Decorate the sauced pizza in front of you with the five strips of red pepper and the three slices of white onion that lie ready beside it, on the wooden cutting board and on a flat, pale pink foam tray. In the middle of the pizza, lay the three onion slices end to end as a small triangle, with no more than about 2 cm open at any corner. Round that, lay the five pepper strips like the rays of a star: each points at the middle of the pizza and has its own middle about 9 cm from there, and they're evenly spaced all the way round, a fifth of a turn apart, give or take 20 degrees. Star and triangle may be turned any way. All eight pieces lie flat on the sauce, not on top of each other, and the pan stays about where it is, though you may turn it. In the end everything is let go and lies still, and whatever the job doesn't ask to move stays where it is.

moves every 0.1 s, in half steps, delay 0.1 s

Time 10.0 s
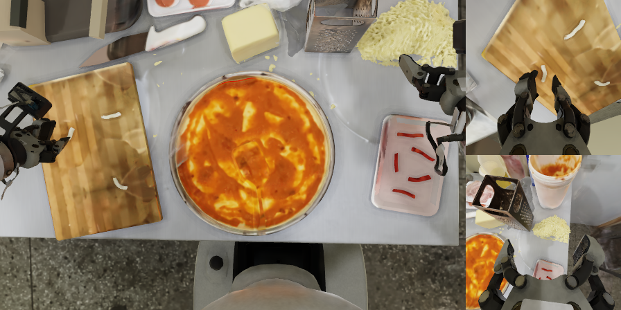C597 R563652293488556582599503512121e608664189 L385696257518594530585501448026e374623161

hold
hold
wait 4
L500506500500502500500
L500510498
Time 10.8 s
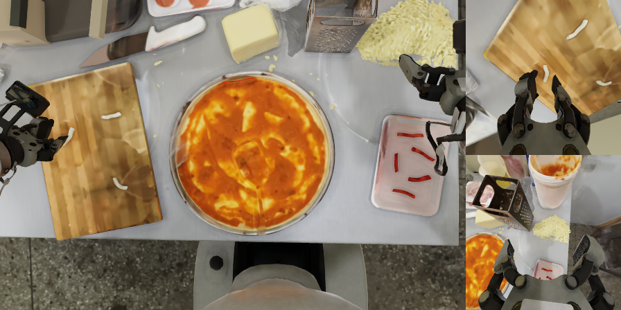C597 R563652293488556582599503512121e608664189 L385696257519594530585500447026e374622162

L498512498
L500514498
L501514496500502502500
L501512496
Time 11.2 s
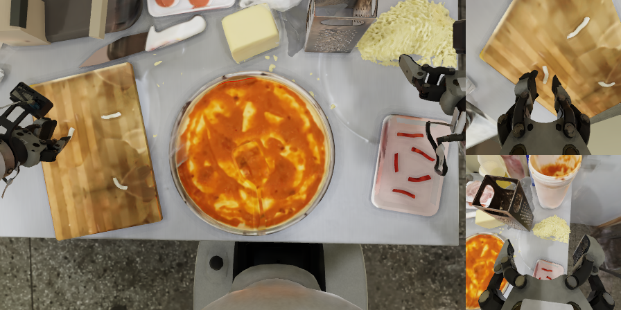C597 R563652293488556582599503512121e608664189 L384699256518594530584501446026e374623162

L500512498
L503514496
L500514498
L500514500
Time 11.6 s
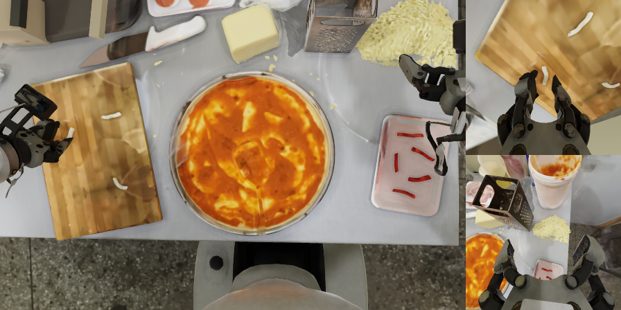C597 R563652293488556582599503512121e608664189 L385701256518594530584501446026e374623163

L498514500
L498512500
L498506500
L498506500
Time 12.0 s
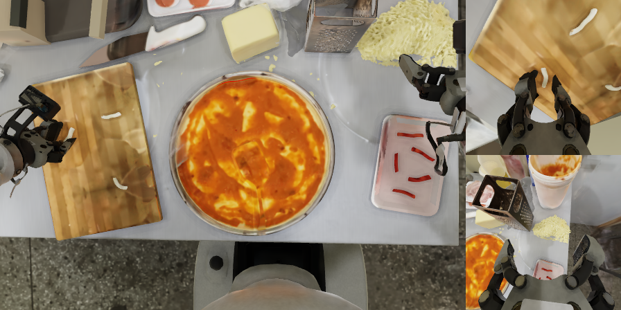C597 R563652293488556582599503512121e608664189 L385704256518594530584501446026e374623163

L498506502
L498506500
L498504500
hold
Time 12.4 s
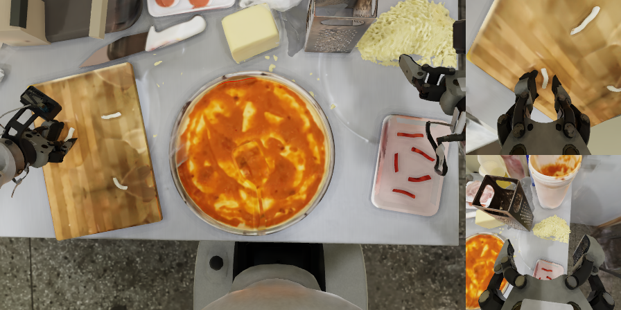C597 R563652293488556582599503512121e608664189 L385704256518594530584501446026e374623163

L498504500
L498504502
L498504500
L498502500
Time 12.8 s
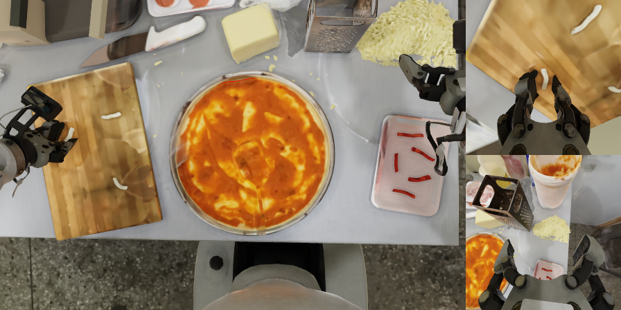C597 R563652293488556582599503512121e608664189 L385705256518594530584501446026e374623163

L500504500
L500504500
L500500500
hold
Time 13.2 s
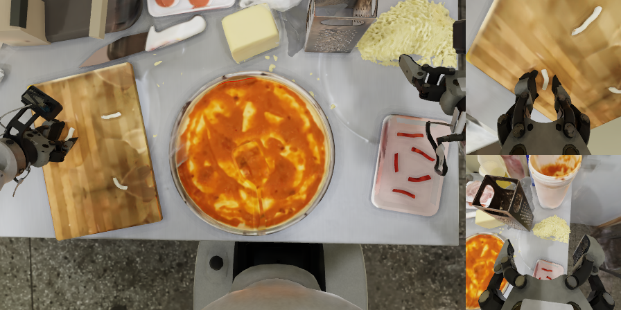C597 R563652293488556582599503512121e608664189 L385705256518594530584501446026e374623164

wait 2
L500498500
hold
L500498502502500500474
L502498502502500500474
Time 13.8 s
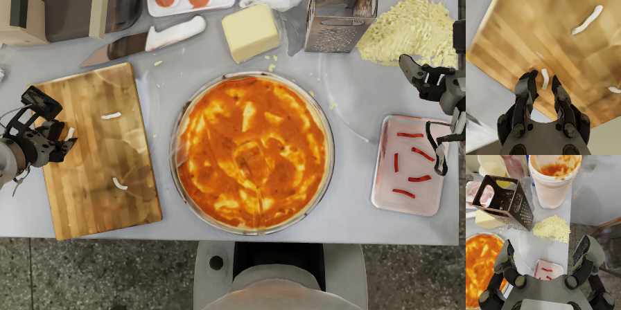C597 R563652293488556582599503512121e608664189 L384705256518594530584501446013e374623164

L502500500500500498487
L502500498500500500490
L498500500500500500490
L500500500500500500490
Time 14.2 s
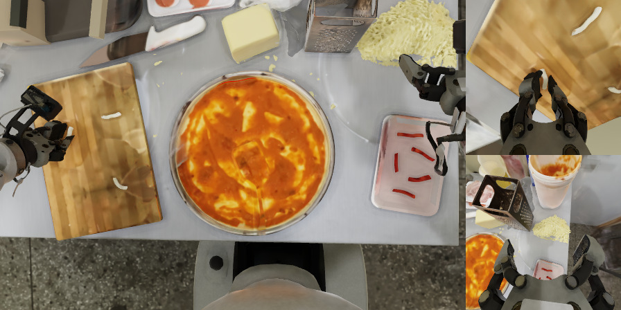C597 R563652293488556582599503512121e608664189 L385705256518594530584501446011e374623163

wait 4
L502482500500502500490
L504462499500504500490
L524454499502512500490
L543456496500520498490
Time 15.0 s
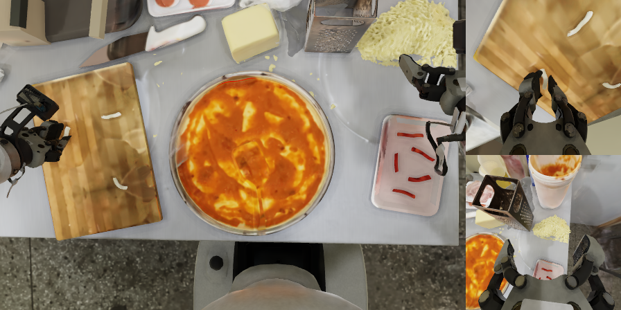C597 R563652293488556582599503512121e608664189 L386699256519594529582502443011e374622163

L560468492500522498490
L562480492502522500490
L568492489500524500490
L566496489500526502490
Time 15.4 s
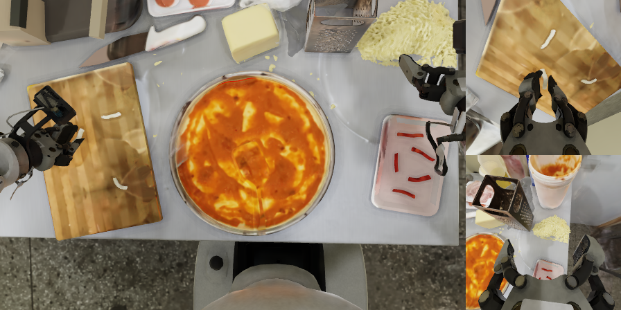C597 R563652293488556582599503512121e608664189 L399694254524593526572501430011e374621163

L568498489500528500490
L568500491500528500490
L566500491500526502490
L568500489500528502490
